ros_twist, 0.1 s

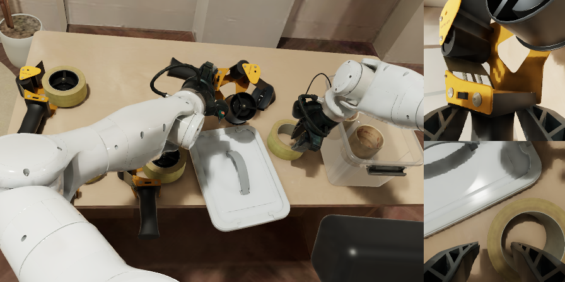R 540 -151 76, 3 24 -97, 99 -14 0, 41. L 645 97 170, 88 -31 -37, -32 18 -93, 45. Camera -33 203 853, 57 -14 -81, 0 -99 17

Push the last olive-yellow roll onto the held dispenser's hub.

right_twist: {linear: {x: -0.002, y: -0.003, z: -0.041}, angular: {x: 0.00, y: 0.00, z: 0.00}}
right_gripper: {position: 0.040}
left_twist: {linear: {x: 0.000, y: 0.000, z: 0.000}, angular: {x: 0.00, y: 0.00, z: 0.00}}
left_gripper: {position: 0.000}
